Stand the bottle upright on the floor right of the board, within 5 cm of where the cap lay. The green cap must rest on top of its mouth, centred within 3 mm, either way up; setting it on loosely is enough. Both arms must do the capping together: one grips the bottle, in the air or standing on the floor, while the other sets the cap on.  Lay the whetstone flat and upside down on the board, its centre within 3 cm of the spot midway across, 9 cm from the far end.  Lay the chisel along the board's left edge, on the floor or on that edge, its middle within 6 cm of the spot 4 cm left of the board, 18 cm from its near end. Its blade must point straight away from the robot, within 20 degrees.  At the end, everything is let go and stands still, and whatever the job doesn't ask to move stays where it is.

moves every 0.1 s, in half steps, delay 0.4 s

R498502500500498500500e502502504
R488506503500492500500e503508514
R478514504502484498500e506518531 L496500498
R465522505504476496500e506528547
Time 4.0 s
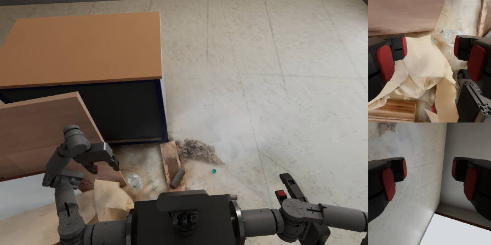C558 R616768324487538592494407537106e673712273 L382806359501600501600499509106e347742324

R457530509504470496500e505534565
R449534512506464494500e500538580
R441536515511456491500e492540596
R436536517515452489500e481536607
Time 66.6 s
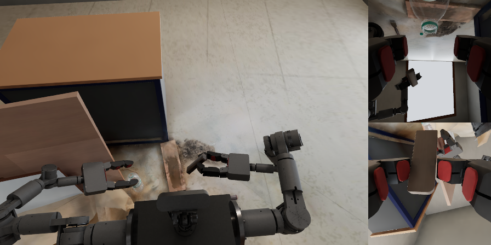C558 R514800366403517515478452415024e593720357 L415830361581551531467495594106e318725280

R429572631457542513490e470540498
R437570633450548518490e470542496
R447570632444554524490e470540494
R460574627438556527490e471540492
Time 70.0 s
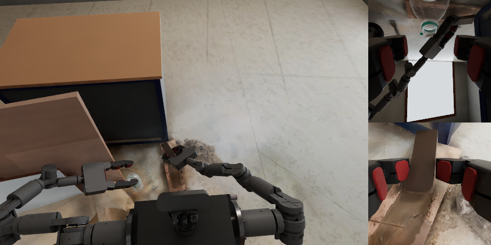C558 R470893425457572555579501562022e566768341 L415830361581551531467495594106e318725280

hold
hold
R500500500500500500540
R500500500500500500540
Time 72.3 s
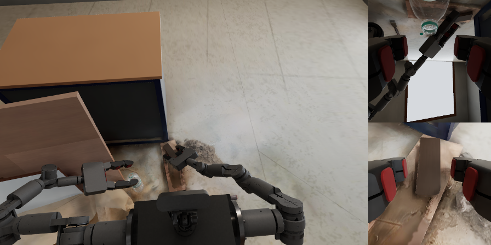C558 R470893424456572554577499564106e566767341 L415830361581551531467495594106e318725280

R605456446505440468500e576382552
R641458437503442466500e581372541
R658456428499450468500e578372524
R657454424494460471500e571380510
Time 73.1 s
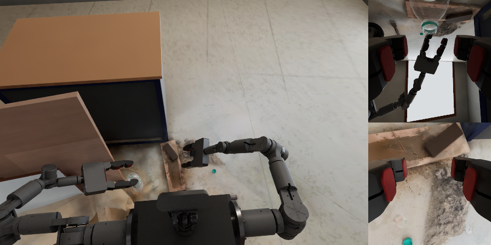C558 R501874405456587521505479598106e591728359 L415830361581551531467495594106e318725280

R504496498
hold
hold
hold
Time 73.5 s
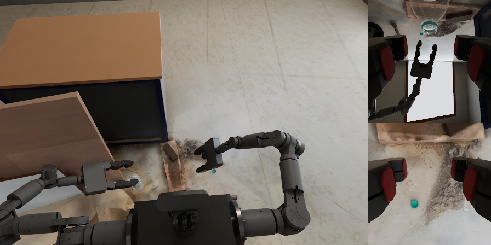C558 R520868395462592512489482598106e600714359 L415830361581551531467495594106e318725280

R536522475496498496500e514504499
R622568405487496487500e542510497
R707604318474496478500e573516492
R643568369479498484500e551512494
R636550356477498486500e551514490
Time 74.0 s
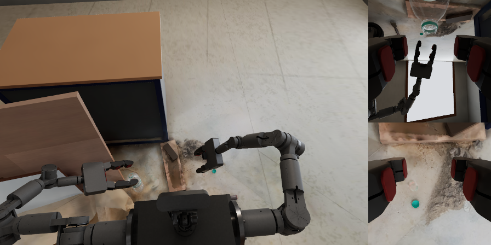C558 R521868394463592512489483598106e601714358 L415830361581551531467495594106e318725280

R660546300471500486500e567514485
R628530332475500488500e555512486
R554510428488502495500e525506494
R508500495
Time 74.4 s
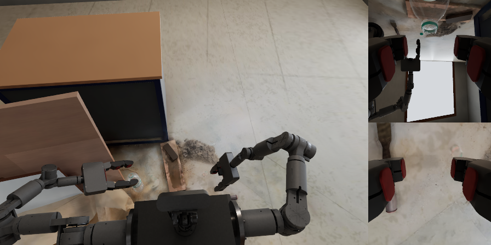C558 R552884365474596496485499599106e612717357 L415830361581551531467495594106e318725280

hold
hold
hold
hold
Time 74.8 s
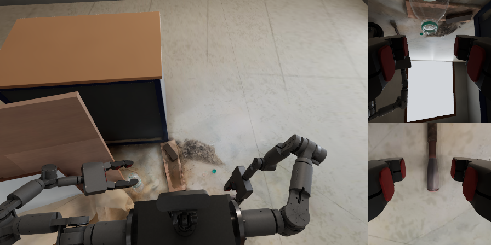C558 R572889338480596483485514598106e620718355 L415830361581551531467495594106e318725280

R496510502500498500460
R492520503500496500460
R492522503500496500506
R494514502500498500491
R496514498500500500496
R496516496
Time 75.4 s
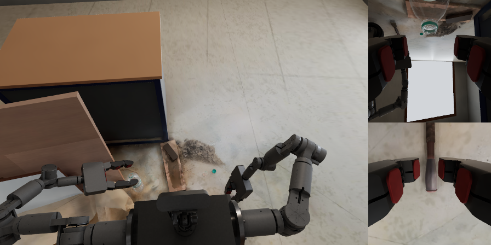C558 R572890339480597483485514598060e620719356 L415830361581551531467495594106e318725280

R496516496
R496514498500500500505
R498514498500500500508
R498512498
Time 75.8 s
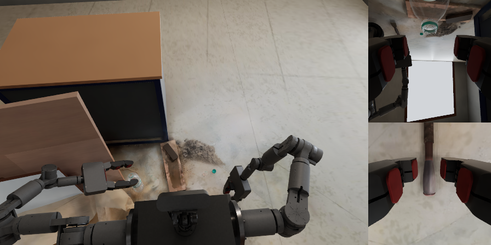C558 R570894339480597483484514598057e618722356 L415830361581551531467495594106e318725280

R496510496500500500508
R496508496500500500505
R498506498
R500506500
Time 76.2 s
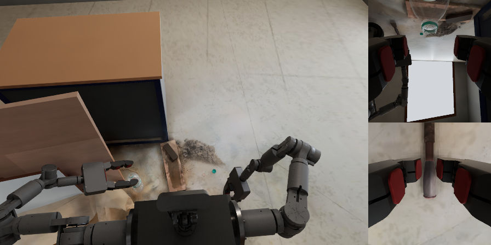C558 R570897339480597483484514598050e618725357 L415830361581551531467495594106e318725280

R500506500500500500492
R500504500500500500494
R500506500500500500487
R500506500500500500480
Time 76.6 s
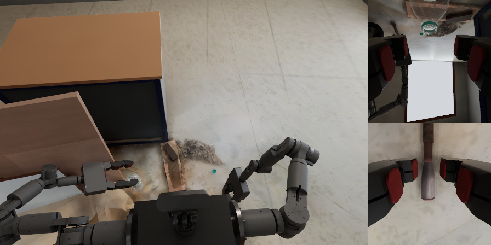C558 R569898338480597483484514598058e617727357 L415830361581551531467495594106e318725280

R500504500
R500504500500500500480
R500504500500498500490
R500504498500500500494
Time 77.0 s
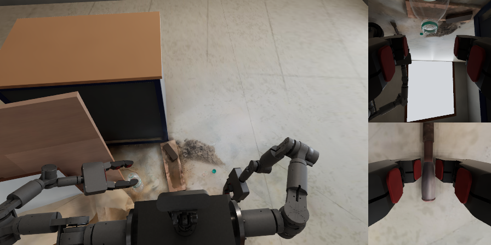C558 R569899339480597483484514598026e617728357 L415830361581551531467495594106e318725280

R500504498
R500506500
R500504500
hold
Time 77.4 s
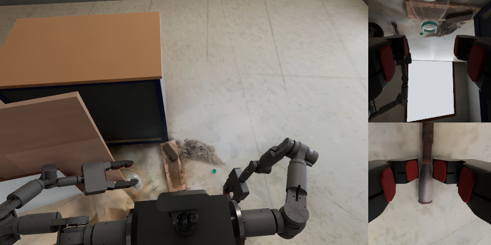C558 R570900339481597483484514598009e617729357 L415830361581551531467495594106e318725280

hold
R500496500
R500492500
R500494500
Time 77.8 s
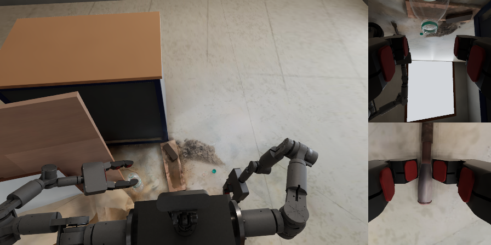C558 R569901339480597483484514598008e617730357 L415830361581551531467495594106e318725280

hold
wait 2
R500496500
R498494500
R500492500
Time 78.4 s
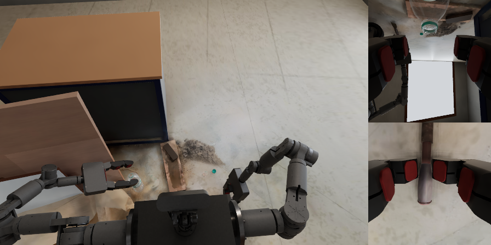C558 R569900338480597483483514598008e617729357 L415830361581551531467495594106e318725280

R500490500
R500494500
hold
hold
hold
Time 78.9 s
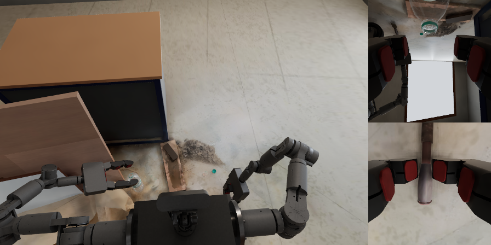C558 R569899338480597483483514598008e617728357 L415830361581551531467495594106e318725280

R500490504
R499480508
R499476512
R499474512
R499472512
R499480508
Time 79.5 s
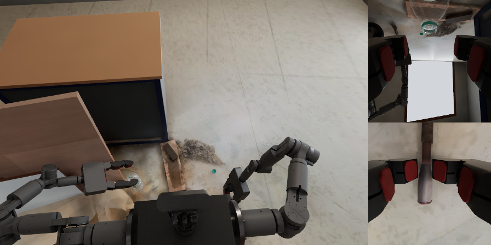C558 R569897339480597483483514598008e617726357 L415830361581551531467495594106e318725280

R499480508
R499476510
R499472510
R499472512
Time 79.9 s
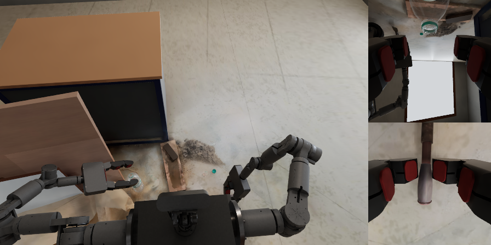C558 R569892341480597483483514598008e617721357 L415830361581551531467495594106e318725280

R499484508
R500484506
R499476508
R499480508
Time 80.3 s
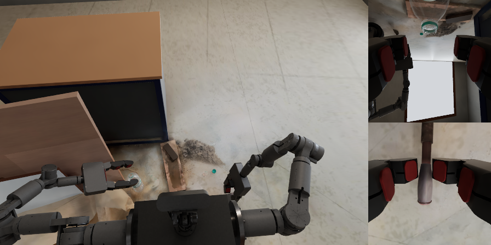C558 R569887343480597483483514598008e617716356 L415830361581551531467495594106e318725280

R500492506
hold
hold
hold
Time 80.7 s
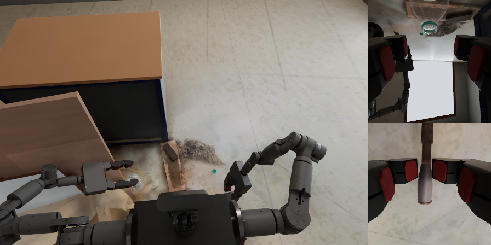C558 R569883344480597483483513598008e617712356 L415830361581551531467495594106e318725280

R487502507502502502497e496504502
R451506530506506504497e483512507
R403512562509514509497e469526512
R355512587511524515497e455538516
R315508600512532521497e443548515
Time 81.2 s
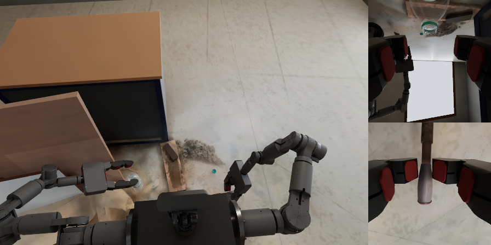C558 R569882345480597483484514598008e616712356 L415830361581551531467495594106e318725280

R285502603512540525497e431560515
R276494596506548525497e425568510
R268486588500556528497e417574503
R276478570494562530497e420580496
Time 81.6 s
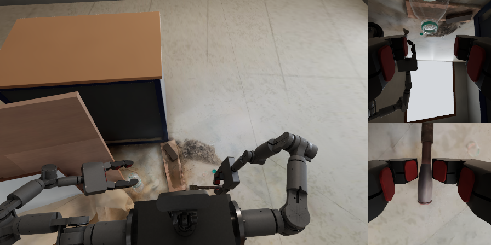C558 R545884359470595493496506600008e609718358 L415830361581551531467495594106e318725280

R299480550486566527497e417576485
R326488522476568522497e416574477
R360498493467568517497e422570472
R392510465461564513497e430562468
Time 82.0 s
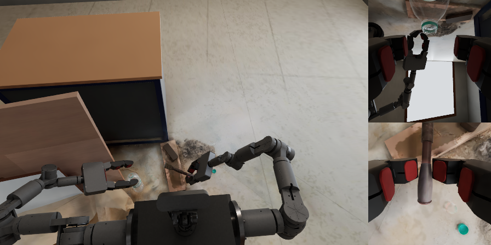C558 R498882380453588511533505594008e594732359 L415830361581551531467495594106e318725280

R416520441457558511497e437554465
R436524427457550507497e447546466
R456522424464538501497e456536470
R471518433470526500497e468524477
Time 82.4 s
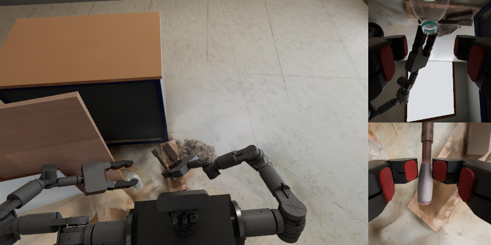C558 R465880383449583520571528565007e578746355 L415830361581551531467495594106e318725280

R485512457482516501497e483514487
R493504481494506500497e494506496
R498500496
hold
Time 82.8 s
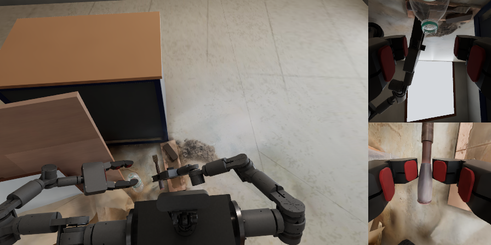C558 R453885369452587513585544528007e567755348 L415830361581551531467495594106e318725280

hold
hold
hold
R498516502e496510494
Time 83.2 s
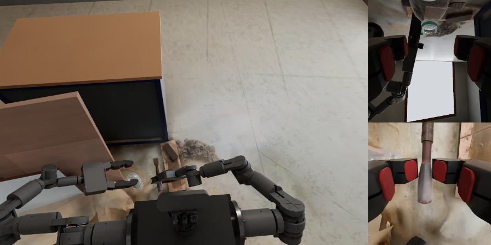C558 R452886365453587511587544521007e565757346 L415830361581551531467495594106e318725280

R494550504e482532474
R496572504e473546462
R496562496e477538466
R496526494e489516483
R496504496
R490498501
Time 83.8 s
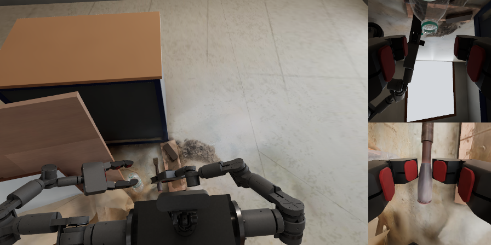C558 R451892367453587511587544522007e563760344 L415830361581551531467495594106e318725280

R496500498
hold
R500500500500500500540
R500500500500500500540
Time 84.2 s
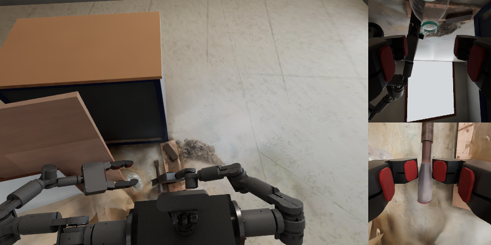C558 R451898366453588511587544521007e561764340 L415830361581551531467495594106e318725280

R500500500500500500540
R502500502500500500540
R500490502500500500540e495478510
R500482500500500500531e497472514
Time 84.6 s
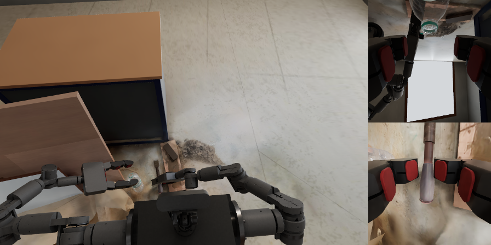C558 R450897366452587510587545522032e560764340 L415830361581551531467495594106e318725280

R502476504500502500517
R504474504500500500505
R504474502
R502472502
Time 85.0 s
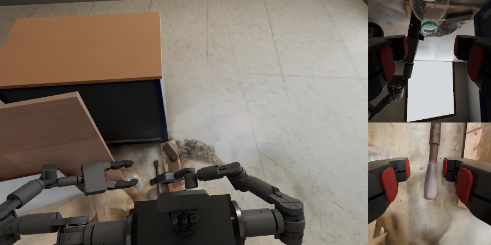C558 R448895366451587510586546522094e560762341 L415830361581551531467495594106e318725280

R500480500
R502482502
R502476500
R500472502
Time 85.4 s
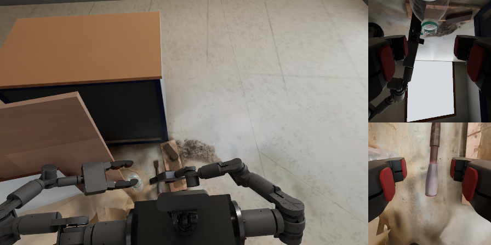C558 R450890366452587510586546521106e561758344 L415830361581551531467495594106e318725280

R500472502
R502472502
R502484502
R500494502
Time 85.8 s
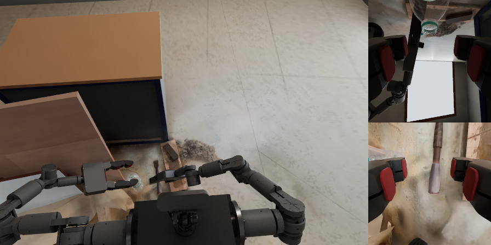C558 R450886366452587510586545522106e563754346 L415830361581551531467495594106e318725280

hold
hold
hold
hold
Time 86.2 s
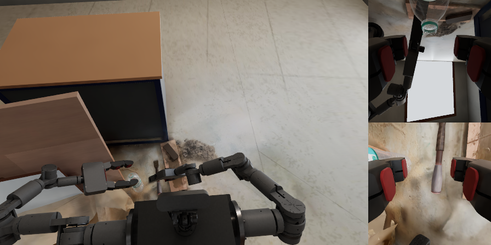C558 R450881367452587511586545522106e564751348 L415830361581551531467495594106e318725280

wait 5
R504502502502500498500e500498500
R517504515508496495500e500492502
R529506534517492491500e500484504
R542506554525488488500e498476506
R553504568533486487500e498470506
R562500579537484485500e498466506
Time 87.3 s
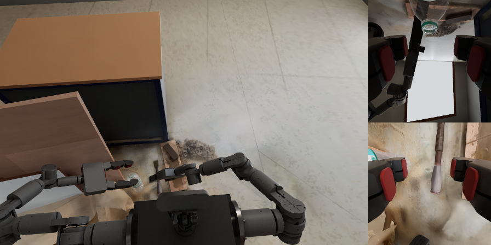C558 R451882367453587511587544522106e564751348 L415830361581551531467495594106e318725280

R567492588541480483500e498462506
R571486592543476483500e498460506
R575482592543474483500e498460504
R576480584539474483500e498460502
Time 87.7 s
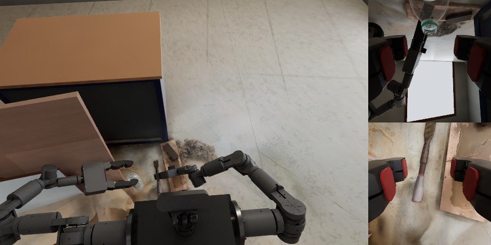C558 R460883378459588525588530538106e563746349 L415830361581551531467495594106e318725280

R582482577537472483500e498462502
R587482567533472483500e500462502
R592484557528472482500e502462502
R594488550522476482500e504464502
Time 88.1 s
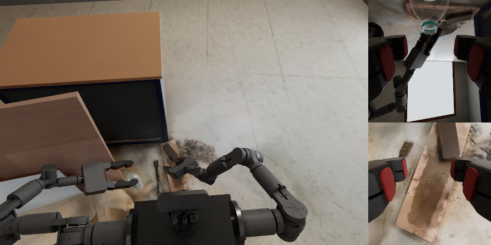C558 R476880397464582545582505558106e562738350 L415830361581551531467495594106e318725280

R593490540515480483500e504470500
R588492531511482485500e504472500
R580494526507486487500e504476500
R563498517505492490500e504484500
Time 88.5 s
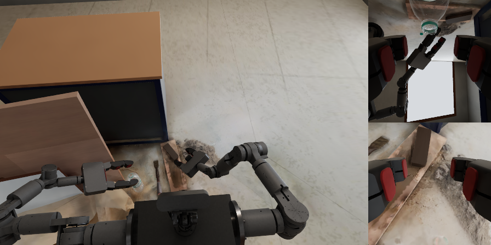C558 R492877409463575554570484570106e562731350 L415830361581551531467495594106e318725280

R537498509502494494500e502490500
R514498505e502496500
R502500502
hold
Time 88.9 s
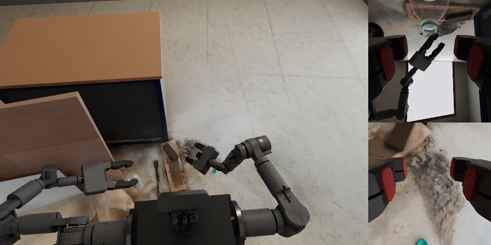C558 R512876417465574557557468576106e563725351 L415830361581551531467495594106e318725280

hold
hold
R504502502500502502500e506506502
R511508511503504508500e519524510
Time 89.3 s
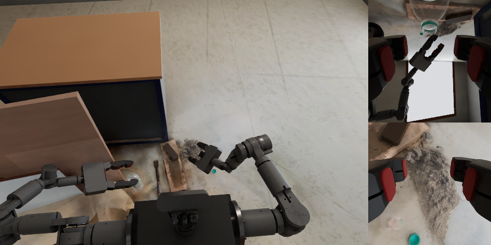C558 R516876418465575556555467577106e564725351 L415830361581551531467495594106e318725280

R522516520507504517500e541550515
R541528517506506523500e561572519
R558536505506506527500e577588514
R570540481504506528500e586600505
R584544453502504530500e595606492
R588540425500500530500e600606480
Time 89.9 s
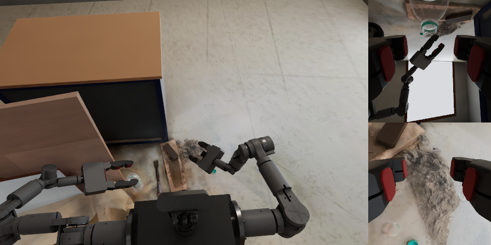C558 R519877421461570560560470574106e570732353 L415830361581551531467495594106e318725280

R584526406498498530500e595594469
R585524390492498525500e587578463
R567514391490496521500e573560462
R552506406493494515500e559544467
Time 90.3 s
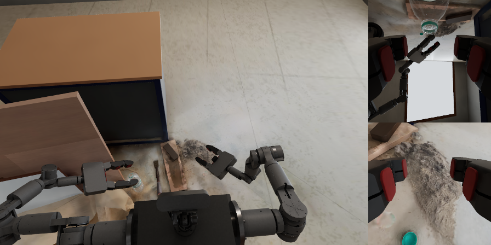C558 R534885416449558563567482571106e588752353 L415830361581551531467495594106e318725280

R531502440495496510500e534526479
R512500475e513512491
R502498496
hold
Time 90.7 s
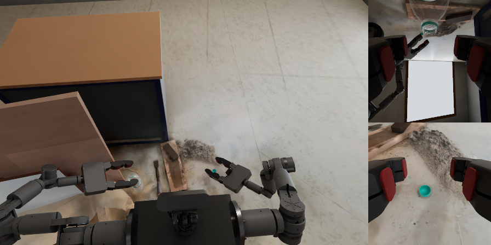C558 R550890394438551559568497574106e604767346 L415830361581551531467495594106e318725280

hold
hold
R496520502500508500500e495520488
R498556506500524500500e485554463
